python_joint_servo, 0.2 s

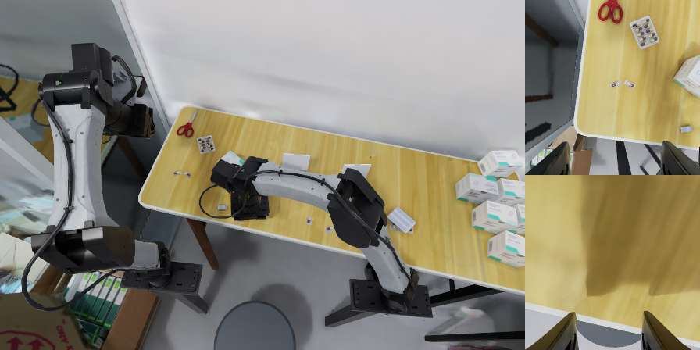R joints 65 130 104 -64 0 56, 184 90 35, 0 2 -100, 16 -99 -2, 42. L joints 14 77 97 -84 6 12, 271 355 301, 44 -1 -90, 0 -100 2, 56. Camera -156 41 862, 51 2 -86, 9 -100 2
right.servo_j([1.134, 2.261, 1.822, -1.114, -0.007, 0.980])
right.gripper.move(0.042)
left.servo_j([0.237, 1.346, 1.690, -1.471, 0.113, 0.201])
left.gripper.move(0.056)

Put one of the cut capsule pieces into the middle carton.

right.servo_j([1.146, 2.247, 1.825, -1.111, 0.028, 0.992])
right.gripper.move(0.041)
